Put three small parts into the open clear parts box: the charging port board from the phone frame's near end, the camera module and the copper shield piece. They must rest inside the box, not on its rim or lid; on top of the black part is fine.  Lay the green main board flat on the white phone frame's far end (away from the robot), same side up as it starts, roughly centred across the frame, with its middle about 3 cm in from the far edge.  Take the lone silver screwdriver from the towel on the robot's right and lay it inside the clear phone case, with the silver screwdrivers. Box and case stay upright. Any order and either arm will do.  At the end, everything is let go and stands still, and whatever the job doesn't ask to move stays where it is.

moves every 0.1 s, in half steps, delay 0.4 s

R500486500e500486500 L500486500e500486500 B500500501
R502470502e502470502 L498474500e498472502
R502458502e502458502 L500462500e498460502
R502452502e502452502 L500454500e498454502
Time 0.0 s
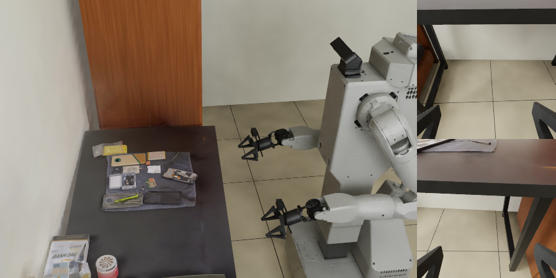C534 R538833699406533488487499599089e697828713 L556840577408538490490501599089e713826600 E500540

R502452502e502452500 L498454500e498454502
R502452502e502452500 L498454500e498454502
R500452500e500452500 L498454500e498452502
R500452502e500452500 L500454500e498452502
R500452502e500452502 L498454500e498452502
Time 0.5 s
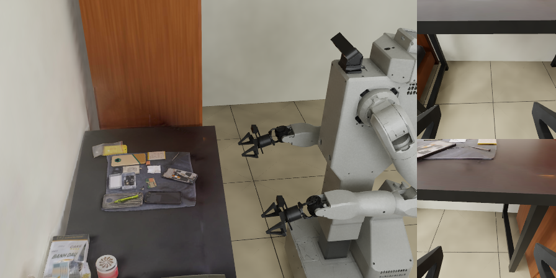C534 R538827699406533488487499599089e697823713 L556835577408538490490501599089e713821600 E500540

R502454500e502452502 L498454500e498454502
R502454500e502452500 L500454500e498454502
R502454502e502452500 L500454500e498454502
R500452502e500452500 L498454502e498454502
R500452500e500452500 L498454502e498452502
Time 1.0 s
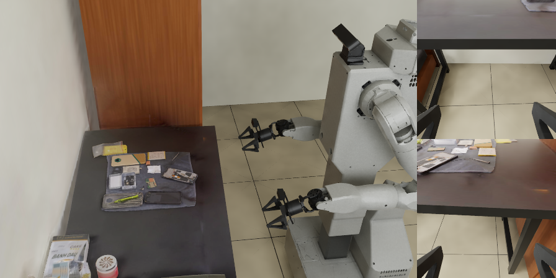C534 R538819699406533488487499599089e697814713 L556826577408538490490501599089e713812600 E500540

R500452500e500452500 L498454500e498452502
R502454502e502452502 L500454500e498454502
R502454502e502452502 L500454500e498454502
R502454500e502452500 L498454500e498454502
R500452500e500452500 L498454500e498452502
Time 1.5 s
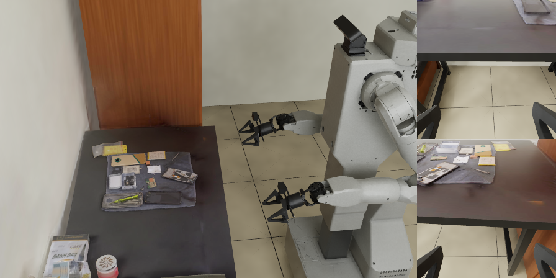C534 R538810699406533488487499599089e697805713 L556817577408538490490501599089e713803600 E500540

R500452502e500452500 L498452500e498452502
R500452502e500452500 L500452500e500452500
R502454500e502452500 L500452500e500452500
R502454500e502452502 L500454500e500452502
R502454502e502452502 L500454502e498454502
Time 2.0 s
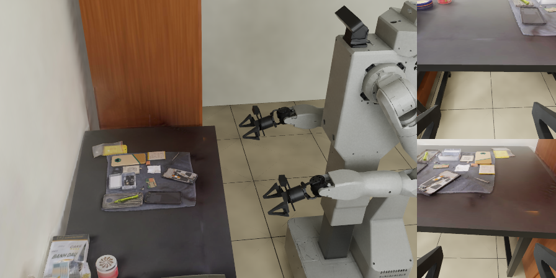C534 R538801699406533488487499599089e697796713 L556808577408538490490501599089e713795600 E500540

R500454502e500452500 L500452502e500454502
R500452500e500452500 L500452500e498452500
R502452500e502452500 L498454500e498452500
R502454502e502452500 L498454500e498452500
R502454500e502452500 L500452500e500452502
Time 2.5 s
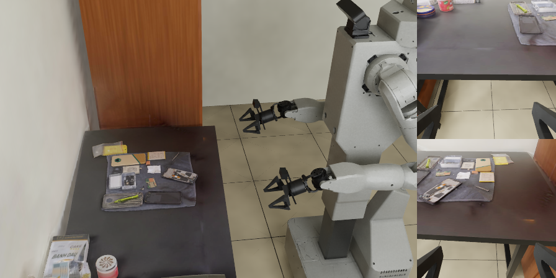C534 R538792699406533488487499599089e697788713 L556800577408538490490501599089e713786600 E500540

R500454500e500452502 L500452500e500452502
R500454502e500452502 L500452500e500452502
R500452502e500452500 L500454500e500452500
R502452500e502452500 L500454502e500454500
R502454500e502452500 L500454500e498454500
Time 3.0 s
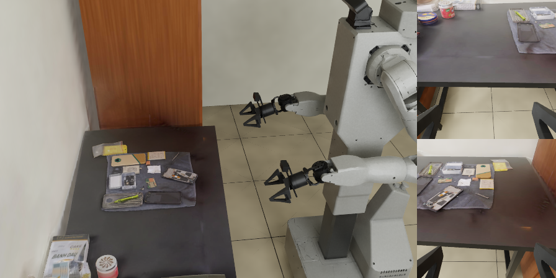C534 R538784699406533488487499599089e697779713 L556791577408538490490501599089e713777600 E500540

R502454502e502452500 L498452500e498454502
R500452500e500452500 L498452500e498452502
R500452500e500452500 L500452502e500452502
R500454500e500452502 L500454502e500452500
R502454500e502452502 L500454500e500452500
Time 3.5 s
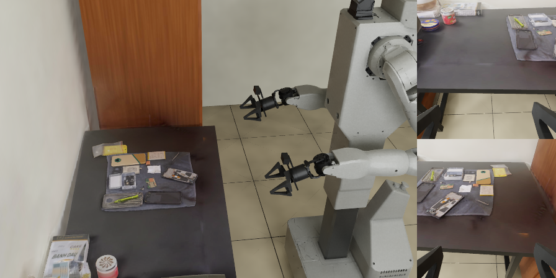C534 R538775699406533488487499599089e697770713 L556782577408538490490501599089e713768600 E500540

R502454502e502452500 L500452500e498454500
R502458502e502456500 L500456500e498458502
R500472500e500470500 L498472500e498470502
R500484500e500482500 L498484500e498484502
R502492502e502490500 L500492500e500492500
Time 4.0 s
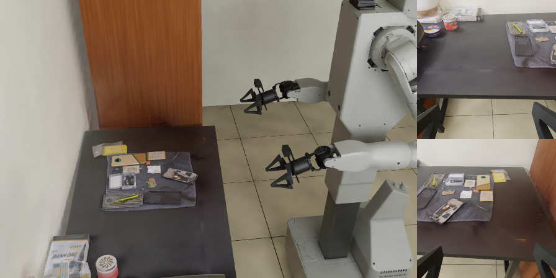C534 R538766699406533488487499599089e697762713 L556773577408538490490501599089e713760600 E500540

R502496502e502494502 L500496500e500494500
Re502494502 Le500494502
R500496500 L500496500
R500496500 L500496500
R500496500 L500496502
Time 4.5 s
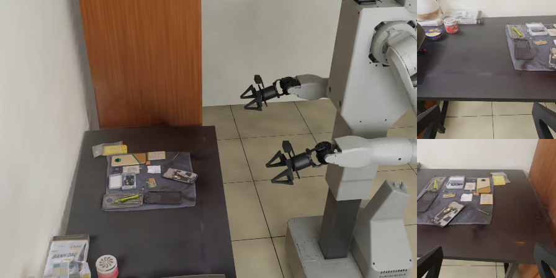C534 R538762699406532488487499599089e697757713 L556770577408538490490501599089e713756600 E500540

R500496500 L500496500
R500496500 L500496500
R500496500 L500496500
R500496500 L500496500
R500494500 L500494500
R500496500 L500494500
R500496500 L500496500
R500496500
R500496500 L500496500
R500494500 L500496500
R500496500 L500496502 B505502503
R500496500 L500494500 B509504505
R500496500 L500496500 B514505506
R500496500 B517507507
R500496500 L500496500 B518507507
R500494500 L500494500 B518508507
R500496500 L500494500 B518508507
R500496500 L500496500 B519508507
R500496500 B519508507
R500494500 L500496500 B519508507
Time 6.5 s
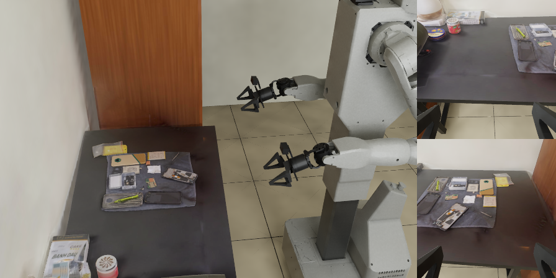C534 R534762695406533486485499599089e692757711 L553770573408538489488501599089e710756599 E500540

R500496500 L500494500 B519507507
R500496500 L500494500 B518507507
R500496500 L500496500 B518507507
R500494500 B518508507
R500496500 L500496500 B519508507
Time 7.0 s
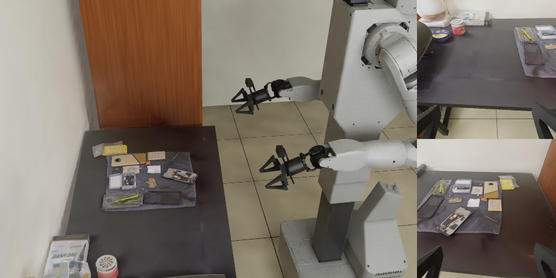C534 R527762690407533485483499599089e686757709 L549770569408538487486501599089e706756597 E500540

L500494500 B519508507
R500496500 L500494500 B519508507
R500494500 L500496500 B519508507
R500496500 L500496500 B518508507
R500496500 L500496500 B518508507
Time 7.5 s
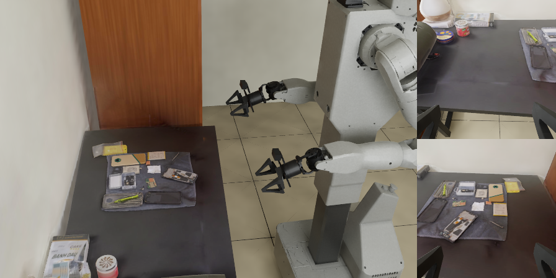C534 R521762685407533483482499598089e679757707 L545770564409538485485501599089e701756595 E500540

R500496500 L500496500 B518507507
R500494500 L500496500 B519507507
R500496500 L500496500 B519507507
R500496500 L500496500 B519508507
R500496500 L500496500 B519508507
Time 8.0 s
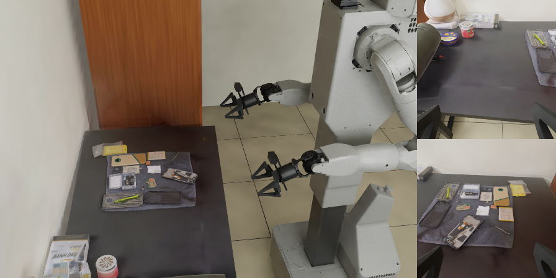C534 R515762679407533481480499598089e672757704 L541770559409538484483501598089e696756593 E500540

R500494500 L500494500 B519508507
R500496500 L500496500 B518508507
R500496500 L500496500 B518508507
R500496500 L500496500 B518507507
R500494500 L500494500 B519507507
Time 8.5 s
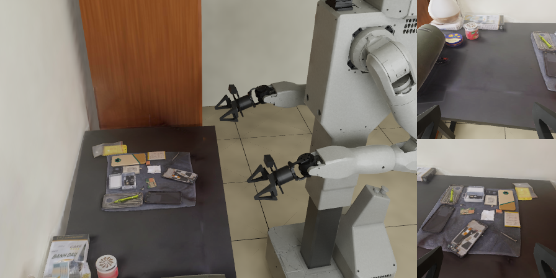C534 R509762673408533479478499598089e666757702 L537770554409538482481501598089e692756591 E500540

R500496500 L500494500 B519507507
R500496500 L500496500 B519508507
R500496500 L500496500 B519508507
R500496500 L500496500 B519508507
R500496500 L500496500 B519508507
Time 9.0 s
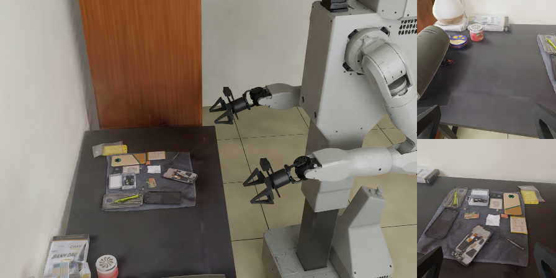C534 R503762668408533478476499597089e659757699 L533770548410538480479501598089e687756588 E500540

R500496500 L500496500 B518508507
R500496500 L500496500 B518507507
R500496500 L500496500 B518507507
R500496500 L500496500 B518507507
R500494500 L500496500 B519508507
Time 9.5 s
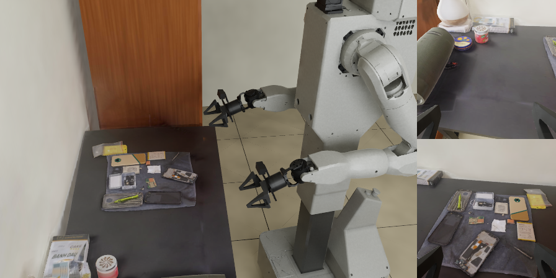C534 R497762662409533476474499597089e652757696 L529770543410538478477501597089e683756586 E500540

R500494500 L500496500 B519508507
R500496500 L500496500 B519508507
R500496500 L500494500 B519508507
R500496500 L500494500 B519507507
R500496500 L500496500 B519507507
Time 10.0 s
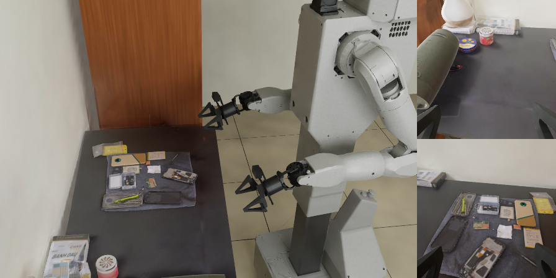C534 R491762656409533474473499596089e646757693 L526770538410538477475501597089e678756584 E500540

R500496500 B519507507
R500496500 L500496500 B519508507
R500494500 L500494500 B518508507
R500496500 L500496500 B518508507
R500496500 L500496500 B518508507
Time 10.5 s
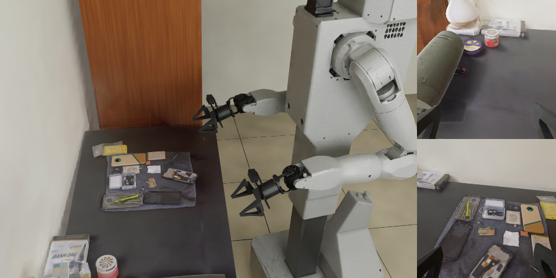C534 R485762650409533473471499596089e640757690 L522770532411538475474501596089e674756581 E500540

R500496500 L500496500 B519507507
R500494500 L500494500 B519507507
R500494500 L500494500 B519507507
R500496500 L500496500 B519507507
R500496500 B519508507
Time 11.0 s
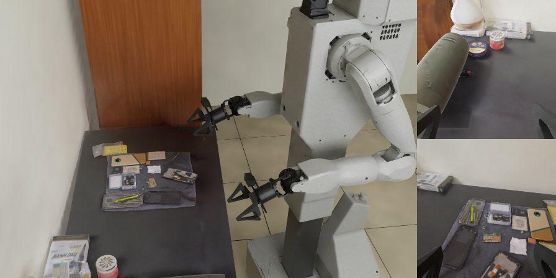C534 R480762644410533471469499595089e633757686 L519770527411538473472501596089e670756579 E500540

R500496500 L500496500 B519508507
R500496500 L500496500 B519508507
R500496500 L500496500 B518508507
R500496500 L500496500 B518507507
R500496500 L500496500 B518507507
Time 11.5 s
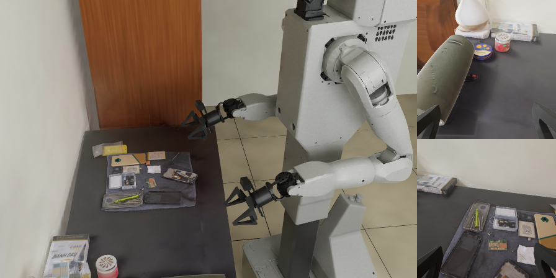C534 R474762638411533469467499594089e627757683 L516770522412538472470501595089e665756576 E500540

R500496500 L500494500 B519507507
R500494500 L500494500 B519507507
R500496500 B519508507
R500496500 L500496500 B519508507
R500496500 B519508507
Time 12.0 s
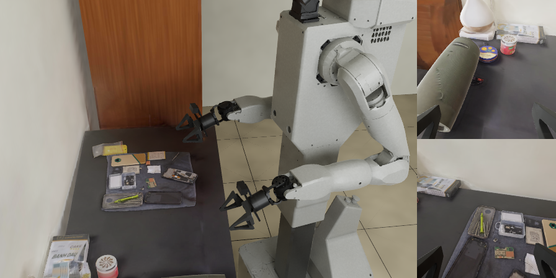C534 R469762631411533468465499594089e621757680 L512770516412538470468501595089e661756573 E500540

R500496500 L500496500 B519508507
R500496500 L500496500 B519507507
R500494500 L500496500 B518507507
R500494500 L500496500 B518507507
R500496500 L500496500 B518507507
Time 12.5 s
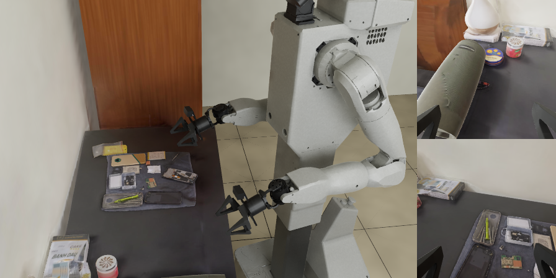C534 R464762625412533466464499593089e615757676 L509770510413538469466501594089e657756570 E500540

R500496500 L500496500 B519508507
R500496500 L500494500 B519508507
R500494500 L500494500 B519508507
R500496500 B519507507
R500496500 L500496500 B519507507
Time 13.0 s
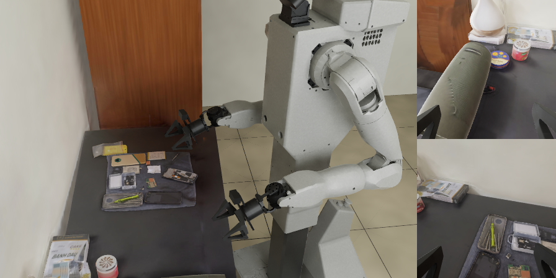C534 R459762618412533464462499592089e609757672 L506770505414538467465501594089e653756567 E500540

R500496500 L500496500 B519507507
R500496500 L500496500 B519507507
R500496500 L500496500 B519508507
R500496500 L500496500 B519508507
R500496500 L500496500 B518508507
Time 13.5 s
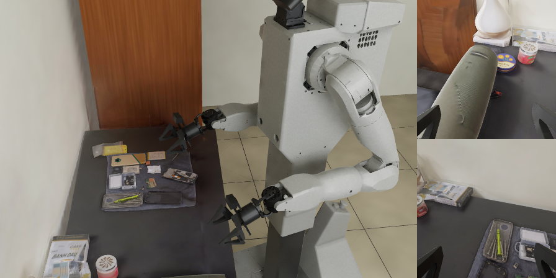C534 R454762612413533463460499592089e603757668 L504770499414538465463501593089e649756564 E500540

R500496500 L500496500 B518507507
R500494500 L500496500 B518507507
R500496500 L500496500 B519507507
R500496500 L500496500 B514506505
R500496500 L500494500 B510504502
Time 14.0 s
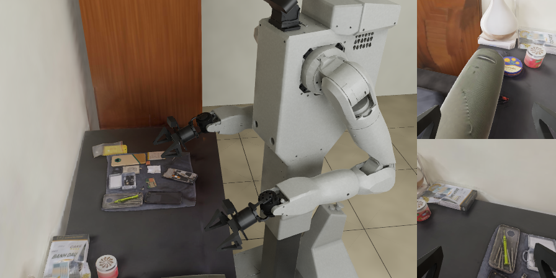C534 R449762605414533461459499591089e597757664 L501770493415538464461501592089e645756561 E500540

R500494500 L500494500 B505502501
R500496500 L500496500
R500496500 L500496500
R500496500 L500496500
R500500511511490496500 L500496500
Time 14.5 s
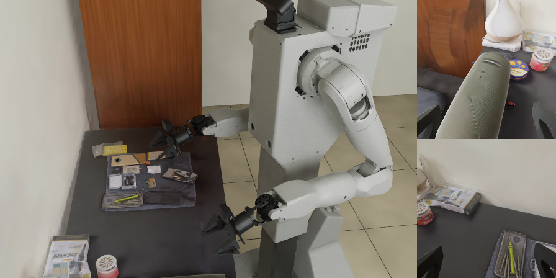C534 R445762600414533460457499590089e592757662 L499770489415538463460501592089e642756559 E500540

R499506522522478490500 L500496500
R495506531529472489500 L500496500
R492502533530472492500 L500494500
R493500525528472491500 L500494500
R494502528528472491500 L500496500
R493502530528472491500 L500496500
R492504532530472492500 L500496500
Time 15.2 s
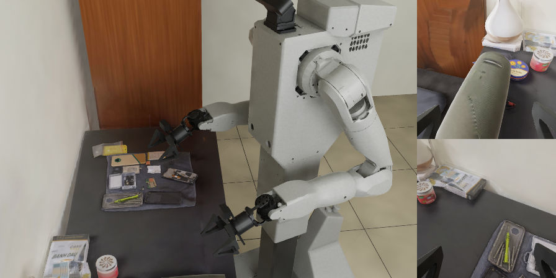C534 R445765603423544454445491583089e585756674 L498770489415538463460501592089e642756559 E500540

R492504532531472490500 L500496500
R492506533531472490500e405440595 L500496500
R492506533533470491500e398430595 L500496500
R493508536534468489500e392422594 L500496500
R494510537535466485500e387412590 L500496500
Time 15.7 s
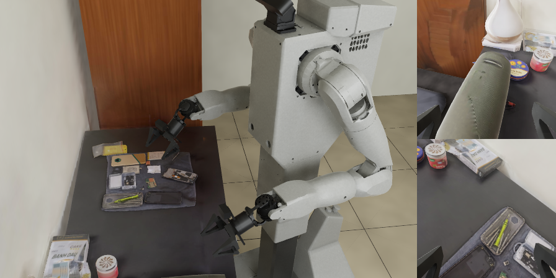C534 R445767608440561449426481564089e568750695 L498770489415538463460501592089e642756559 E500540

R493510541537464486500e381402585 L500496500
R491508544539464487500e375394580 L500494500
R490508546541462486500e371386574 L500494500
R490510548542462484500e368380564 L500496500
R488508552544460485500e366376554 L500496500
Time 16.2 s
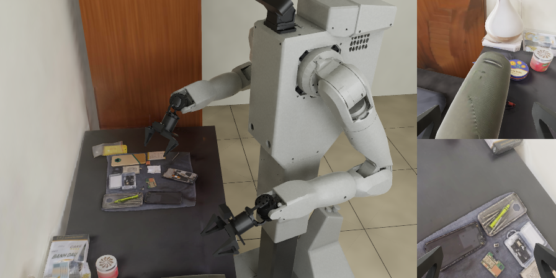C534 R445770614456576452413476543089e549738712 L498770489415538463460501592089e642756559 E500540

R484506554544460485500e369374544 L500496500
R483504558545458487500e373378533 L500496500
R480502559545460487500e384390520 L500496500
R477498557542460488500e396406506 L500496500
R474496552540464489500e414428497 L500496500
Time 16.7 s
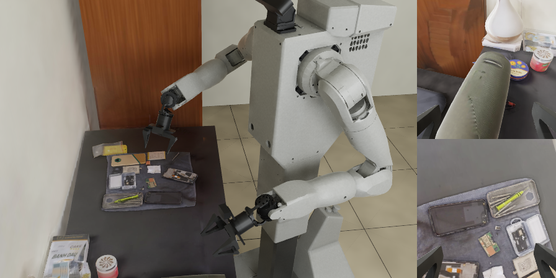C534 R446774619474589461404480517089e530722723 L498770489415538463460501592089e642756559 E500540

R477494547535466490500e430448490 L500494500
R479494541531470490500e444464488 L500496500
R480490530522480495500e461474489 L500496500
R480490524519484497500e470484489 L500496500
R481490518514486498500 L500496500
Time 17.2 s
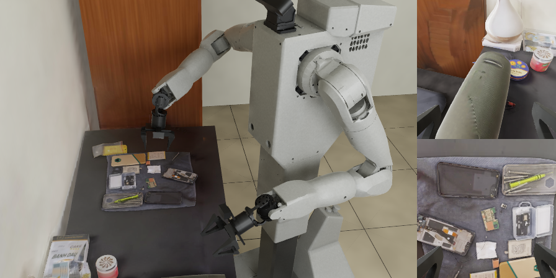C534 R445777626490597480401488490089e512708726 L498770489415538463460501592089e642756559 E500540

R488494512512486497500 L500496500
R492496512512486497500 L500496500
R491492505507492499500 L500494500
R491490500 L500494500
R496494500 L500496500
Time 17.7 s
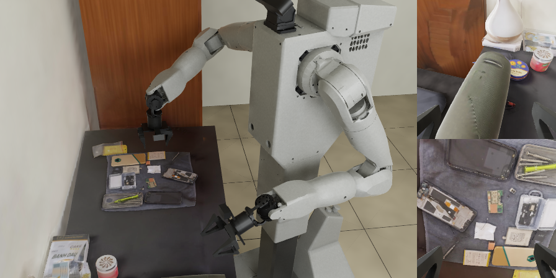C534 R444778632498600495404497473089e505705724 L498770489415538463460501592089e642756559 E500540

R498496499
L500496500
R500496500 L500496500
R500496500 L500496500
R500496500 L500496500
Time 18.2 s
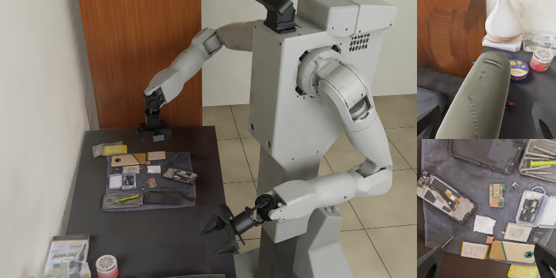C534 R443778634500600500405500468089e503704723 L498770489415538463460501592089e642756559 E500540

R500496500 L500496500
R500496500 L500496500
R500496500 L500496500
R500496500 L500494500
R500496500 L500494500
R492514503500500500470 L500496500
R485532509500502500470 L500496500
R480554511500502500483 L500496500
R481564509 L500496500
R484560506498502499500 L500496500
R487560505 L500496500
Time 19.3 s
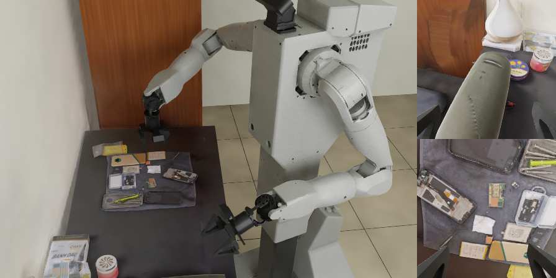C534 R442780634500600500405500468067e503706722 L498770489415538463460501592089e642756559 E500540

R488564508 L500496500
R488572508500504500500 L500496500
R495552502 L500494500
R496552500 L500496500
R496558500 L500496500
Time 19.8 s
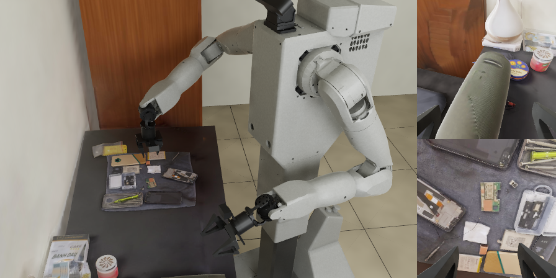C534 R436794636499600500405499469058e504713718 L498770489415538463460501592089e642756559 E500540

R493564506 L500496500
R501540498 L500496500
R500530496 L500496500
R499528497 L500494500
R497530503 L500494500
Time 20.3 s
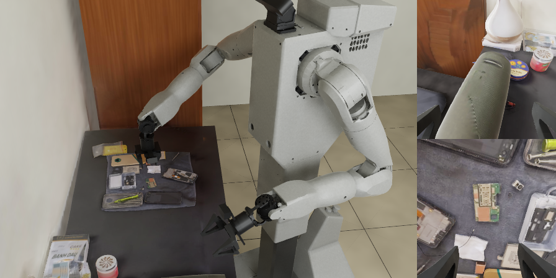C534 R434810638499600500404499471058e505721713 L498770489415538463460501592089e642756559 E500540

R497524501 L500496500
R502518496 L500496500
R500512496
R496510498 L500496500
R497510501 L500496500
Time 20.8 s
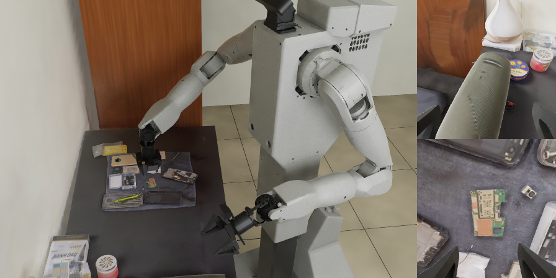C534 R434819638500600500404500471058e507725710 L498770489415538463460501592089e642756559 E500540

R498512499 L500496500
R498510499 L500496500
R499506497 L500496500
L500496500
R498496499 L500494500
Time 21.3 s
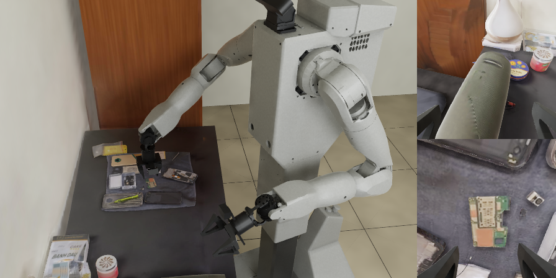C534 R434824638500600500404500471058e507728708 L498770489415538463460501592089e642756559 E500540

R497494501 L500496500
R497494501 L500496500
R500496500 L500496500
R500496500 L500494500
R500496500 L500496500
R500496500
R500496500 L500496500
R500496500 L500496500
R500496500 L500496500
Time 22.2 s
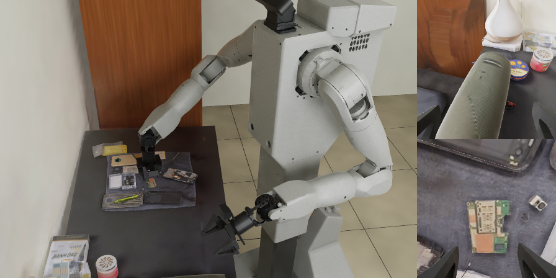C534 R434825638500600500404500471058e507729707 L498770489415538463460501592089e642756559 E500540

R500496500 L500496500
R503504499 L500494500
R503510497 L500496500
R503516499 L500496500
R503516497 L500496500
R501510498 L500496500
R501504498 L500496500
R501502498 L500496500
R501502498 L500496500
R501502498500500500495 L500496500
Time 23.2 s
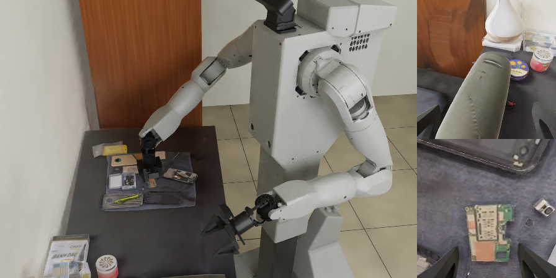C534 R435829638500600500404500471058e508730706 L498770489415538463460501592089e642756559 E500540

R501500498500500500495 L500494500
R499498497500500500492 L500494500
R498498499500500500492 L500496500
R498498499500500500492 L500496500
R498498499499500502492 L500496500
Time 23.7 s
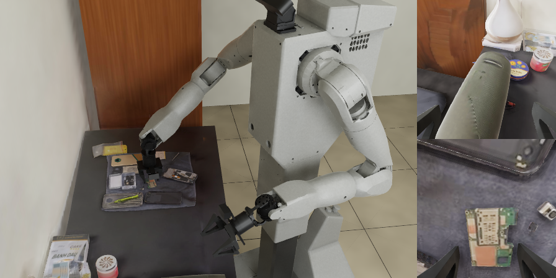C534 R435830638500600500404500471055e508731705 L498770489415538463460501592089e642756559 E500540

R498498499499500502492 L500496500
R498498499499500502492 L500496500
R498496499500500500492 L500496500
R498496499500500500495 L500496500
R500496500500500500495 L500496500
